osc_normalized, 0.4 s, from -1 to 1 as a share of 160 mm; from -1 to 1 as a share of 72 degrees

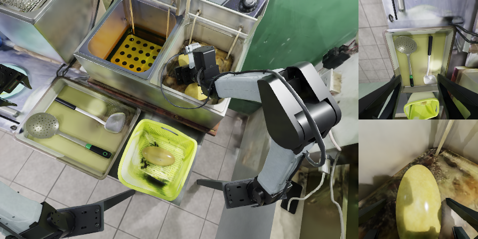R 493 -149 199, 73 17 -66, 23 -97 0, 97. L 413 441 245, 0 3 -100, 84 -55 -1, 68. Camera 88 -12 801, 30 -11 -95, -14 -99 7

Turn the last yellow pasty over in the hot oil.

[0.002, -0.001, 0.000, 0.001, 0.001, 0.000, -0.98, 0.000, 0.000, 0.000, 0.000, 0.000, 0.000, -0.40]
